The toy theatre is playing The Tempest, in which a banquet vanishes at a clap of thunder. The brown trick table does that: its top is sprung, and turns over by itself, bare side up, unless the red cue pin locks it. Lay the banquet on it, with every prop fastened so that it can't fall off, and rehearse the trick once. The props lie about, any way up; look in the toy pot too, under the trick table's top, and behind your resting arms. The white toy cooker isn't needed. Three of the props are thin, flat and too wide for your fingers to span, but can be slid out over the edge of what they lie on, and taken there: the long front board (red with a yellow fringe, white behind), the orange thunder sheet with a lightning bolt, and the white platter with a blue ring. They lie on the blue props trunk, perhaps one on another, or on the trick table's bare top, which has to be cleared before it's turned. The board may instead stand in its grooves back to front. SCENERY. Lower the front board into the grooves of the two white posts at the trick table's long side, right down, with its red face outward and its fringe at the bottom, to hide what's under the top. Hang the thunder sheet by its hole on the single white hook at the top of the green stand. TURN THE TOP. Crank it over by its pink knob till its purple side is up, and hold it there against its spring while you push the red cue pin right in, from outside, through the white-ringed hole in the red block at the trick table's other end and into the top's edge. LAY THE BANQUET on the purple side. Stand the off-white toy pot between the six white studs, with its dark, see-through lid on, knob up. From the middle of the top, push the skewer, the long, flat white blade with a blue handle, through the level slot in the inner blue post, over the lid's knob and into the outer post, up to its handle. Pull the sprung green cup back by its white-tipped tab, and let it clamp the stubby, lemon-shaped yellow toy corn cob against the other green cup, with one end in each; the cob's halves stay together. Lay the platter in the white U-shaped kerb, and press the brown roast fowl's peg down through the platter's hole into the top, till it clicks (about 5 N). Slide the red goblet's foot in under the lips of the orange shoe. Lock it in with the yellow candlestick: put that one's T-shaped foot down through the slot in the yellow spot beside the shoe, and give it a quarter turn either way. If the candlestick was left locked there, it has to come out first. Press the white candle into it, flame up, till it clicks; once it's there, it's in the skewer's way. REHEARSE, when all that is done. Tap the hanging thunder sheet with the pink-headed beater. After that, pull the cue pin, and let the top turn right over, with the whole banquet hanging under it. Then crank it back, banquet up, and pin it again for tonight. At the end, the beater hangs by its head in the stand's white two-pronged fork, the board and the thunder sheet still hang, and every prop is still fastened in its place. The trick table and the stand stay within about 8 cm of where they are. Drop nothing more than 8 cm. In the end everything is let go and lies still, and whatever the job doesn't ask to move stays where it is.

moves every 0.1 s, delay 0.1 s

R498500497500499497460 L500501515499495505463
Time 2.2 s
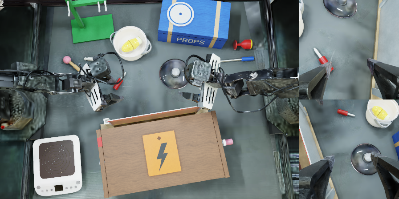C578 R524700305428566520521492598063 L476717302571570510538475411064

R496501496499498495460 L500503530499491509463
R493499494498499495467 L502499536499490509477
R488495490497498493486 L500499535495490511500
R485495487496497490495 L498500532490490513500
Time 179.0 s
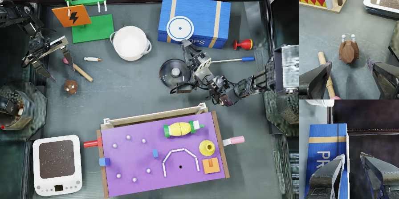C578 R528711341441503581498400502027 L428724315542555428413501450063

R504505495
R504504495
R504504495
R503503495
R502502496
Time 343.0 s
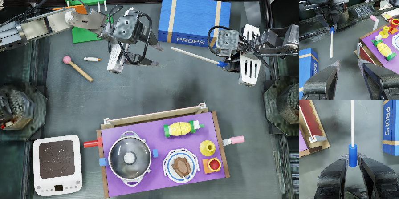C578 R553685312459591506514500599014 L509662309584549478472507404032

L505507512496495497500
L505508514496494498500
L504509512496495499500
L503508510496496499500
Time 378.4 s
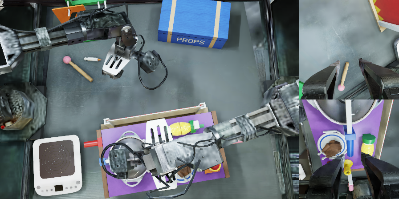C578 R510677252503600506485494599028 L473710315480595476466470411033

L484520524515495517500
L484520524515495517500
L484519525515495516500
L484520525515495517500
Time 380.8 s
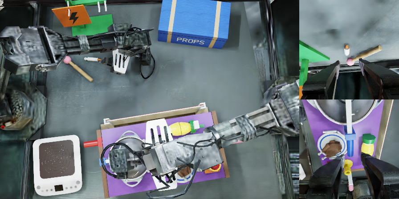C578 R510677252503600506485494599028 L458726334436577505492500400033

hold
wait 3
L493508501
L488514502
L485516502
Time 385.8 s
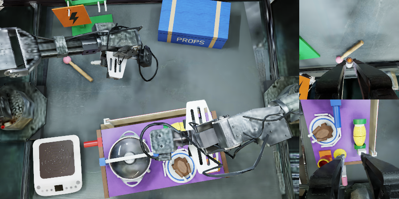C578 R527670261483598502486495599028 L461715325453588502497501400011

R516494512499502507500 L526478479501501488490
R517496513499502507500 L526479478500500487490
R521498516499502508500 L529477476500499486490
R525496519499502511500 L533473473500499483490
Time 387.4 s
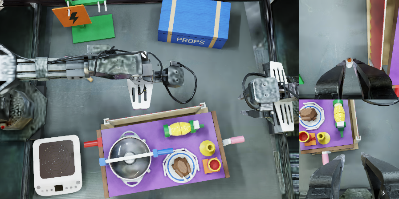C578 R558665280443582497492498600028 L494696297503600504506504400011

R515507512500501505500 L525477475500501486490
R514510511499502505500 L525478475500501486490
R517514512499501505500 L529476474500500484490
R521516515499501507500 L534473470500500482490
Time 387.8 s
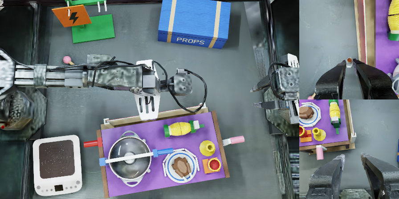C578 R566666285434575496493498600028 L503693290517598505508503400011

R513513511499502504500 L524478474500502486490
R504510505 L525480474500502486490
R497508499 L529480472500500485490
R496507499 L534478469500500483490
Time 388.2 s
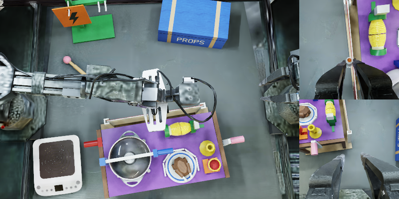C578 R571668288428570496494499600028 L512687282534594506511503401011

R496506499500500497500 L534482464500501483490
R496506500500501497500 L535483464500501482490
R497505500 L535483465500501482490
R498503499 L535484465501501483490
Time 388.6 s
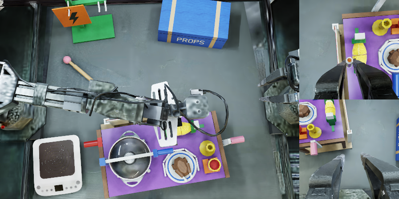C578 R570669288429571497494499600028 L522684274548587507513501401011

R499502500 L535485465501500483490
L532486466501501483490
L522487474500502488490
L519490478500502489490
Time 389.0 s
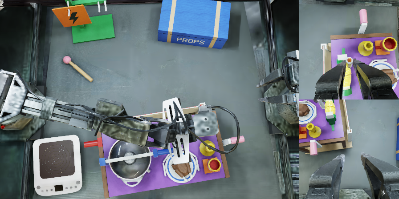C578 R570670288430572497494499600028 L533682264563577509515500401011

L518493481500501490490
L518493481500501490490
L515493480500502492490
L512492481501502492490
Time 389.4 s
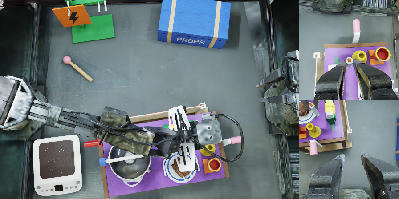C578 R570670288430572497495499600028 L538683261568572510516499401011

L511491484500502493490
L509491485500502494490
L509492486500502494490
L509491486500502494490
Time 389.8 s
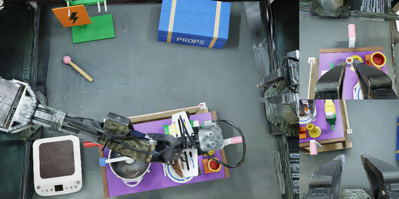C578 R570670288430572497495499600028 L541684258572569511517498401011

L509490484500502494490
L507490487500502495490
L504489490500502496490
L503490490500502497490
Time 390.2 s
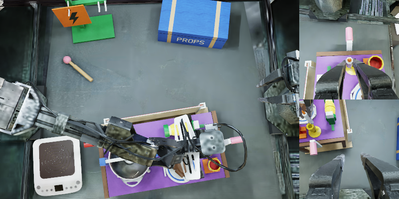C578 R570670288430572497495499600028 L543684257574567511517498401011

L502489491500502497490
L502490491500502497490
L502489491500502497490
L501491492
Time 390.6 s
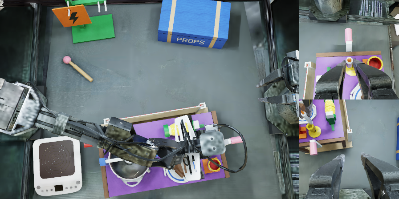C578 R570670288430572497495499600028 L543683256574566511516498401011

L501494495
L501495499
L501495500
L500498500
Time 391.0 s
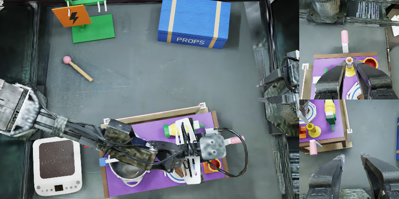C578 R570670288430572497495499600028 L544682254575565510515498401011

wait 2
L500503500
L500505499
L499508499
L498511499
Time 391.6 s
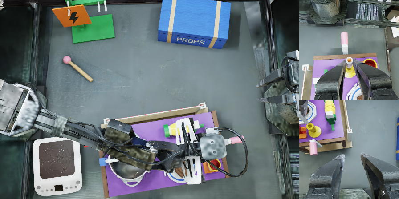C578 R570670288430572497495499600028 L544681254576564510515498401011

L498510499
L498509500
L498508500
L498508501
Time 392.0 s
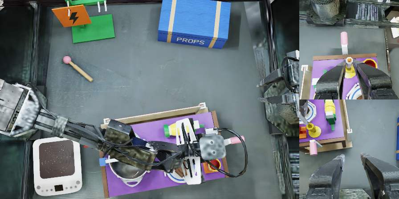C578 R570670288430572497495499600028 L544682254577563510515497401011

L498508500
L498507500
L499505499
L500503499
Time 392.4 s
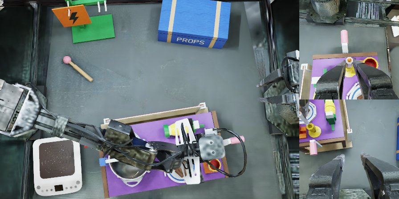C578 R570670288430572497495499600028 L544683254576564510515498401011

L500503500
hold
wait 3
L500503501
L500506500
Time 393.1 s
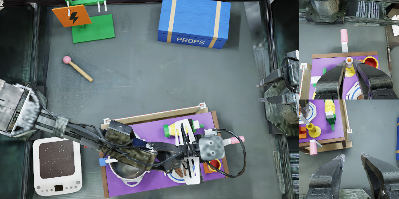C578 R570670288430572497495499600028 L543684254576565510515498401011

L500505499
L500506499
L501507500
L501506500
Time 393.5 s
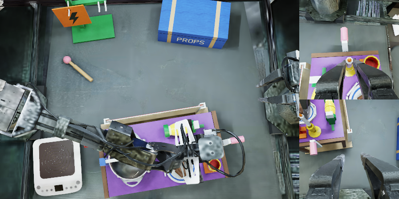C578 R570670288430572497495499600028 L544686254576565510515498401011

L500506500
L500506500
L500505499
L500505499
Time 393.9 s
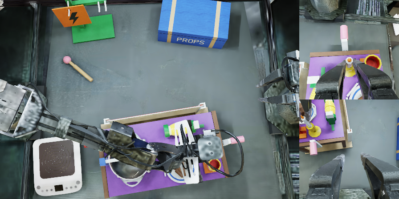C578 R570670288430572497495499600028 L544688254576565510515498401011

L500507498
L499507498
L499508498500499500490
L500508499
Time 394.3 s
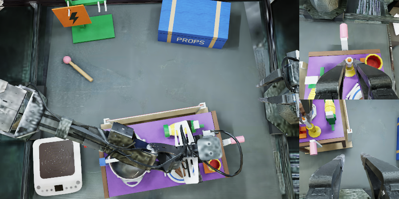C578 R570670288430572497495499600028 L544690254576564511516498401011

L500506499
L500507499
L499506498
L499507499
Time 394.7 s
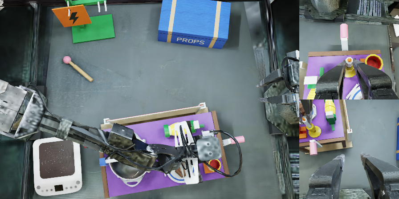C578 R570670288430572497495499600028 L544690254577563511517497401011

L498507499
L498507499
L499506499
L499506500
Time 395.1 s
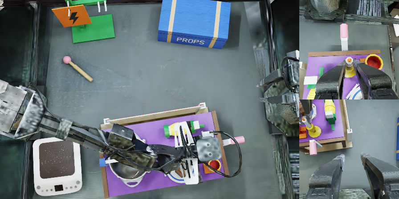C578 R570670288430572497495499600028 L544690254577563511516498401011

L499506500
L499507500
L499506500
L499506500
L499506500500500502514
L499506500500500502514
L499505500500500502511
L500498501
L500497501
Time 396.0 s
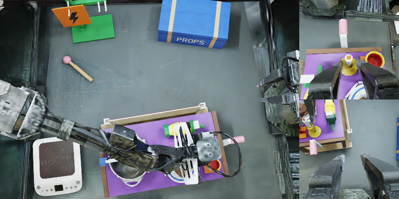C578 R570670288430572497495499600028 L543693253575565511516498401024

L501496501
L501496501
L500496500
L501496499
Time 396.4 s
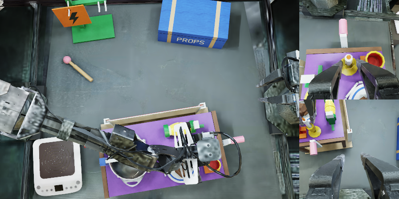C578 R570670288430572497495499600028 L543693254575565511516498401024

L495492499
L490488498
L481479498
L475472495
L481477496
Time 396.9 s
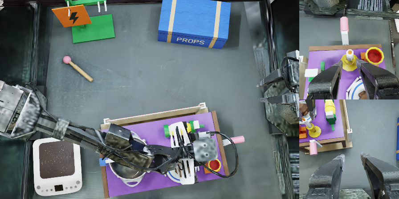C578 R570670288430572497495499600028 L540690254575566512516499401024

L490485497
L496495500
L497495500
L498496502
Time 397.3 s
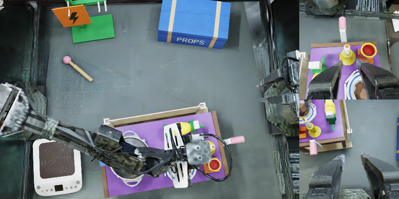C578 R570670288430572497495499600028 L537687252575565511516499401024

L498494502
L499495501
L499498501
hold
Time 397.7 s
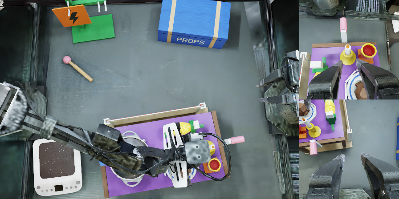C578 R570670288430572497495499600028 L536686252575565511516498401024

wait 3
L506502501
L511503501
L514506502
L514509503
L513510505
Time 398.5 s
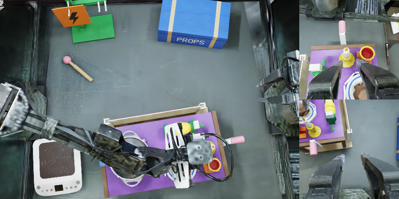C578 R570670288430572497495499600028 L538685252576564511516498401024

L512511505
L512512504
L512512504
L511511503
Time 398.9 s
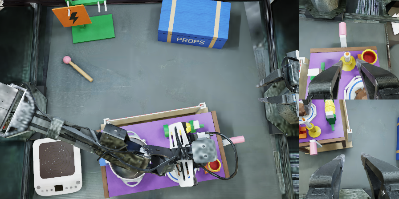C578 R570670288430572497495499600028 L541687253576564511516498401024

L508509503
L506507503
L505507503
L505507503
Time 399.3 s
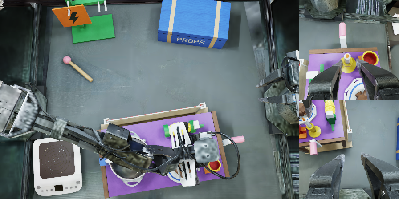C578 R570670288430572497495499600028 L541687253576564511516498401024

L505507503
L504505502
L503503502
hold
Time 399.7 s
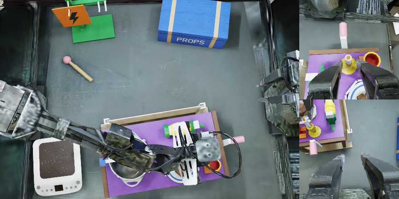C578 R570670288430572497495499600028 L543689253575565511516498401024

hold
hold
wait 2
L500499501500500499477
L499499500500500499477
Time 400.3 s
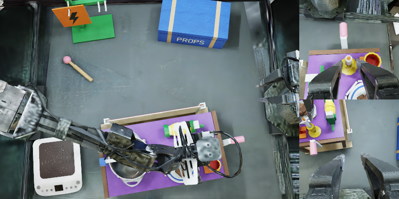C578 R570670288430572497495499600028 L543689253575565511516498401018

L499500500500500500489
L498500500500500500490
L498501500500500501490
L498500500500500500490
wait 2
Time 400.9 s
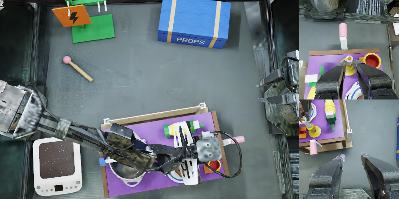C578 R570670288430572497495499600028 L543689253576564511516498401011

hold
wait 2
L499503501
L500507499
L499507500
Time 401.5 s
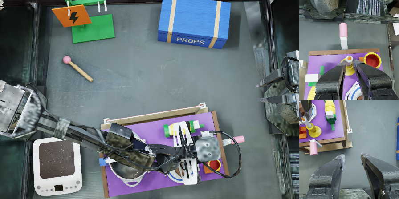C578 R570670288430572497495499600028 L543689254576564511516498401011

L500509499
L500512499
L500512499
L500512499
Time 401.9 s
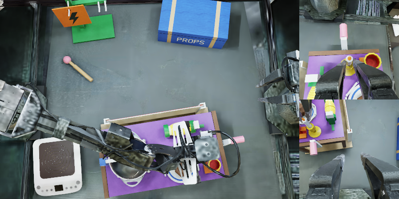C578 R570670288430572497495499600028 L543689254577563510516497401011

L499512499
L500512500
L500512499
L499513499
L500512499
L500512499
L500512499
L499512499
L500512499
L499512499
L500515499
L499518499
L500521499
L500521500
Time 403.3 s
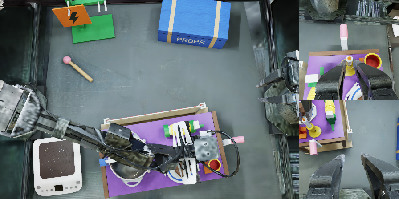C578 R570670288430572497495499600028 L543689254578562510516497401011

L500521499501500503490
L500500500500500500490
L500500500
L500503500
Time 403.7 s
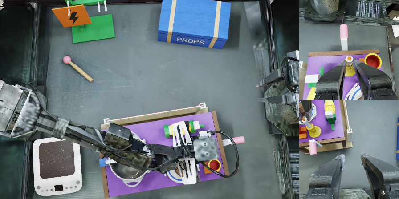C578 R570670288430572497495499600028 L543689254578562510516497401011

hold
L500503499
L500503500
L500502500500500500514
L500502499500500500514
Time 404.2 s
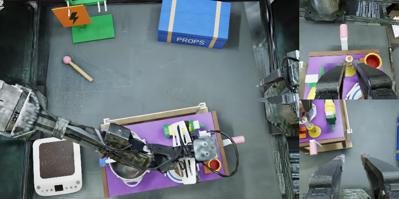C578 R570670288430572497495499600028 L543689254578562511516497401012

L500502500500500501511
hold
hold
L502499500
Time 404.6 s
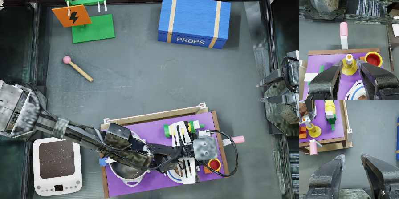C578 R570670288430572497495499600028 L543690254577562510516497401023

L502498499
hold
hold
L496494499
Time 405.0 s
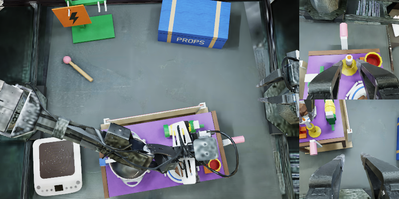C578 R570670288430572497495499600028 L543690254578562510516497401023

L492488499
L485478498
L478469496
L475474508500505501512
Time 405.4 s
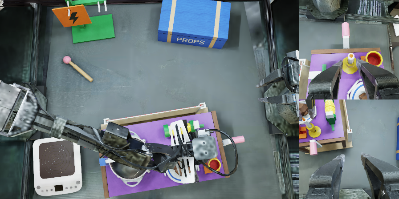C578 R570670288430572497495499600028 L541687255577563512517498401023

L474485520502509504512
L476494532501509506506
L476498540501508507500
L475500540501508507500
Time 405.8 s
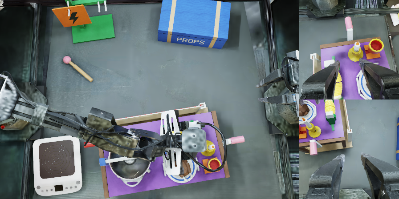C578 R570670288430572497495499600028 L532683260574567505505502400035

L473500536500509507500
L472502531500508507500
L470505531500507507500
L469507531500508507500
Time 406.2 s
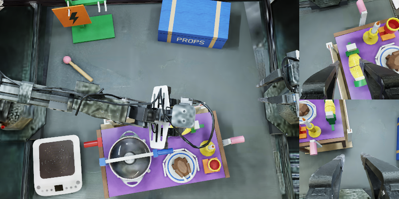C578 R570670288430572497495499600028 L524684273567574498492505400035

L479504520499505504500
L478505520499503504500
L473509520500506506500
L468511525500507507500
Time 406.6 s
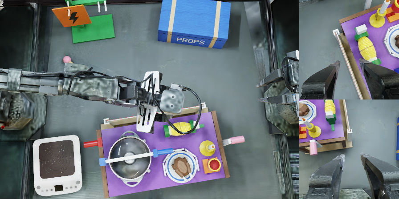C578 R570670288430572497495499600028 L514687282561579493480507402035

L478506519499503504500
L477509517499503504500
L472512517500505505500
L466514522500506506500
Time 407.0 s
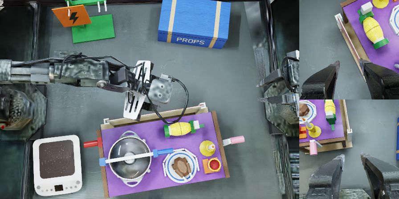C578 R570670288430572497495499600028 L507689288557581490474507404035

L476511517500502504500
L475512515499502504500
L471515514500505505500
L466517520500505506500
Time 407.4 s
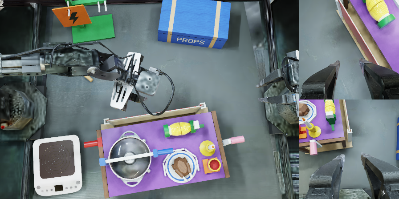C578 R570670288430572497495499600028 L499692294552584488467507406035

L476513515499502504500
L475513513499502504500
L470516513500504505500
L464519517500505506500
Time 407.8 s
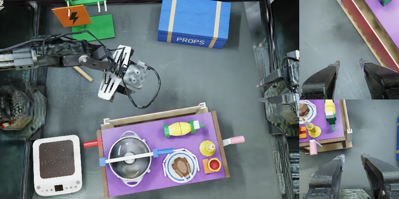C578 R570670288430572497495499600028 L488697301547587487460507409035

L475514512499502504500
L474515511499502504500
L470518511499504505500
L464521515499504506500
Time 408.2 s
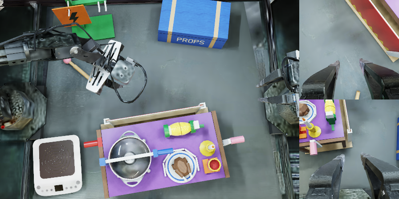C578 R570670288430572497495499600028 L481700306543589486455507411035

L474516510498501505500
L474516509498501504500
L469519510499504505500
L464521515499504505500
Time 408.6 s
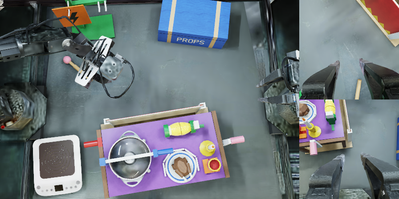C578 R570670288430572497495499600028 L470705312538591484449507414035

L473516508499501504500
L473517507498501504500
L470519508499503505500
L463523513499503506500
